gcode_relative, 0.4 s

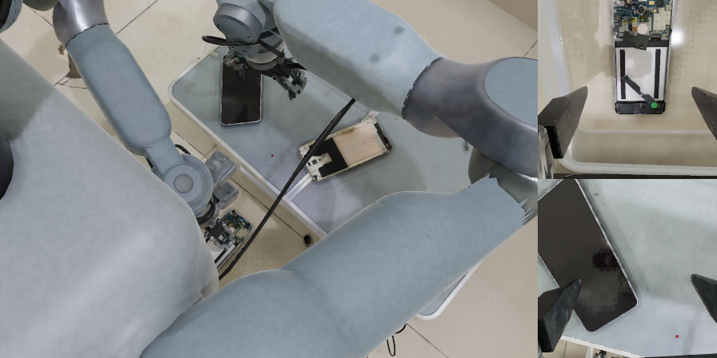R 398 87 317, 13 5 -99, 30 -95 -1, 91. L 179 43 99, 7 0 -100, 1 -100 0, 83. Camera 33 -239 1126, 28 24 -93, 66 -75 0

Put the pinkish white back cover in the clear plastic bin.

T1 G91 G1 X7.0 Y-58.9 Z-0.2 A-0.3 B1.0 C-14.7 S90.7
T2 G91 G1 X-0.7 Y37.2 Z42.5 A0.0 B0.1 C-0.4 S85.0
